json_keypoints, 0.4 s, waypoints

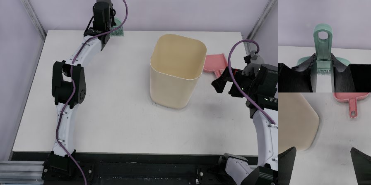R 308 -310 203, 82 22 -53, 7 -95 -30, 96. L 672 182 222, 98 3 -21, 3 -100 4, 24. Camera -173 12 956, 50 2 -87, 2 -100 -1
{"right": {"points": [210.0, -336.9, 266.2, 304.4, -254.9, 220.0, 311.9, -365.3, 185.2]}, "left": {"points": [554.7, 179.3, 247.0, 672.9, 160.5, 223.2, 671.4, 204.5, 221.6]}}

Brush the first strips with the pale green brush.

{"right": {"points": [210.1, -336.8, 266.4, 304.4, -254.8, 220.2, 312.1, -365.2, 185.4]}, "left": {"points": [555.6, 179.4, 216.2, 672.5, 169.1, 189.1, 672.5, 189.1, 188.8]}}
